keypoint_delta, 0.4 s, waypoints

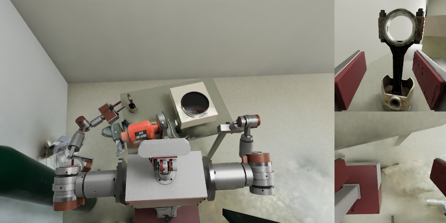R 404 1233 576, -1 97 24, 100 0 3, 84. L -353 1234 809, 77 -8 63, 63 -1 -78, 47. Camera 1359, 0 86 52, 100 0 0

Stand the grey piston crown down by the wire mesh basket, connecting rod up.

R500500500500499500500499500 L496496500503503497497504504
